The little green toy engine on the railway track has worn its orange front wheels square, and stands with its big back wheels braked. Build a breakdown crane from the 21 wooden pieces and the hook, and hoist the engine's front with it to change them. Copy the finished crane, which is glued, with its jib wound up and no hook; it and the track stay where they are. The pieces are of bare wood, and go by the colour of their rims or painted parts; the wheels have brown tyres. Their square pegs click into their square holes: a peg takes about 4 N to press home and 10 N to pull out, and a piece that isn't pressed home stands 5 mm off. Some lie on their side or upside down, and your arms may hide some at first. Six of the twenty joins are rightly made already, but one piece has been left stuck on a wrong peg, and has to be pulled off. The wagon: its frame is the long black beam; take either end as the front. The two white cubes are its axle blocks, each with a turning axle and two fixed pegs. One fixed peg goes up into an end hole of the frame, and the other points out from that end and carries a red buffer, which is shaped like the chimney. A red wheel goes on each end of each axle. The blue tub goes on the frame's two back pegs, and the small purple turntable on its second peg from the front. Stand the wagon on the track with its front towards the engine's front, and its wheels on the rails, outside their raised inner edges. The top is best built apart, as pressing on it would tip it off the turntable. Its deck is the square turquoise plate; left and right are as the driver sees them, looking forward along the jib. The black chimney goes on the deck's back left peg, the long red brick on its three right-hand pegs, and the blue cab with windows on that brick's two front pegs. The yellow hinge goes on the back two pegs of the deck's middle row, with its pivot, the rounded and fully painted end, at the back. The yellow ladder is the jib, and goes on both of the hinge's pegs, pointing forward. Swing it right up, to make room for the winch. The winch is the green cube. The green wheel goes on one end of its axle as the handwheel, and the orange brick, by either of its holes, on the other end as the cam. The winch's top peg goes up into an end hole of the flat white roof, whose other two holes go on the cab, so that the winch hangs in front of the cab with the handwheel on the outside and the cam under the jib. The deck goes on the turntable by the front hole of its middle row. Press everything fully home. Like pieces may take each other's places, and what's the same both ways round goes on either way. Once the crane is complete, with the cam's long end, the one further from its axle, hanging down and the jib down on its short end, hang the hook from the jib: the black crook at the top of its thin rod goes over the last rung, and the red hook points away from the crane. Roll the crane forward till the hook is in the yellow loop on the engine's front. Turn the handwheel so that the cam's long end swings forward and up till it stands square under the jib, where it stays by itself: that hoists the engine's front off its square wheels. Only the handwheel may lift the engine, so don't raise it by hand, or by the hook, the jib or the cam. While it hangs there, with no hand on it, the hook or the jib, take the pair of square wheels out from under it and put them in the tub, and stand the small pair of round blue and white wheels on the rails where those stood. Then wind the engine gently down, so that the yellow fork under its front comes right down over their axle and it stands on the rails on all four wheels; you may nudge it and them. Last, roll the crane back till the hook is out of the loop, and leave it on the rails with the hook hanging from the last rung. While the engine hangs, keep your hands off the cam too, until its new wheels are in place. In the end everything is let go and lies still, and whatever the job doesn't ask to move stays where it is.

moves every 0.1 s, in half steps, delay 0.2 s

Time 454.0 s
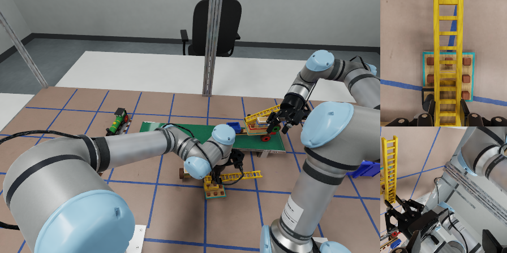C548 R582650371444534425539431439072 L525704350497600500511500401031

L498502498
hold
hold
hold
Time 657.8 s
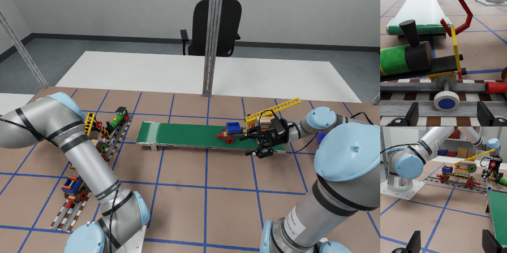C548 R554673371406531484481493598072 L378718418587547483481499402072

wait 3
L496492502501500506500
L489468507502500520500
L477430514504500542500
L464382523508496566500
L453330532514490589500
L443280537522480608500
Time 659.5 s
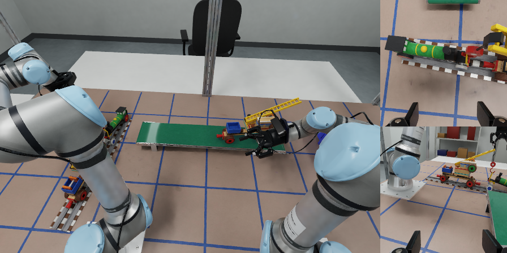C548 R554673371406531484481493598072 L365663425522597512502512401072

L501378492525478530500
L503424494516486519500
L504460498509492509500
L504480500504496504500
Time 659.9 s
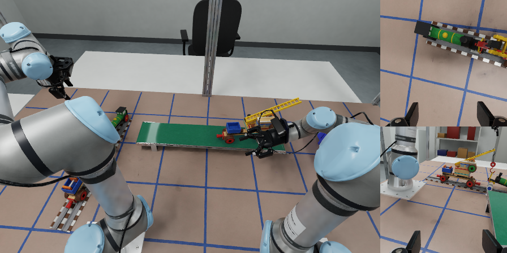C548 R554673371406531484481493598072 L365643424501596527511526404072

L502490500
L502496500
hold
hold
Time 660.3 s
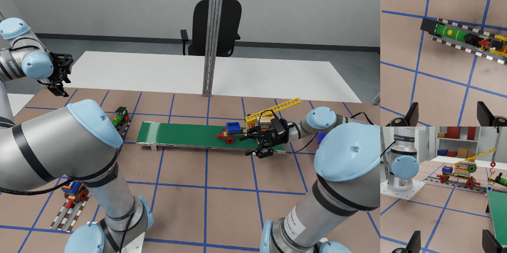C548 R554673371406531484481493598072 L365639424497596529513529405072

hold
L510504499500502502500
L529514491499508508500
L558528479495516516500
L593544461495526529500
L625560440493534539500
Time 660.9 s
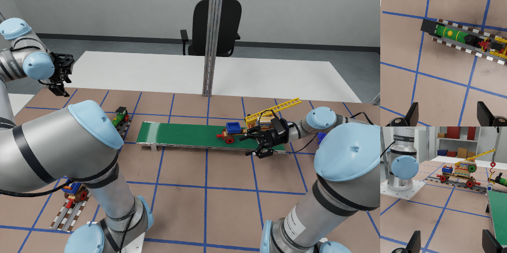C548 R554673371406531484481493598072 L366640423496596529512530405072

L651576418492542549500
L667586394493546557500
L671594374496550563500
L668598354496552565500
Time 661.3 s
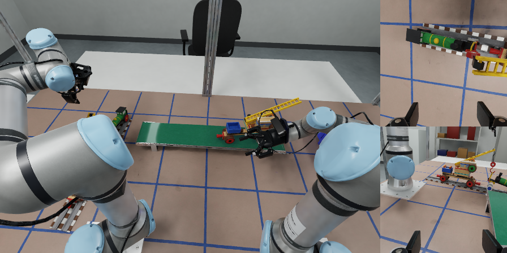C548 R554673371406531484481493598072 L380646417486595528495528404072

L656598339500550564500
L637594331502548562500
L617588333503542558500
L592578343505536552500
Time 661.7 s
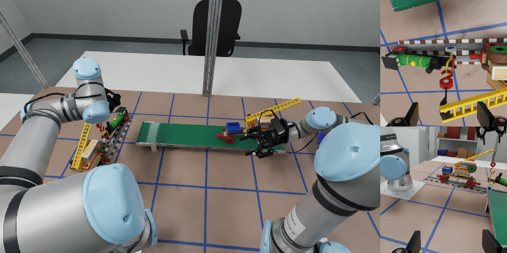C548 R554673371406531484481493598072 L401658401468589531469521407072

L568564365504530544500
L547548397503522532500
L528532433502514520500
L514518461501508512500
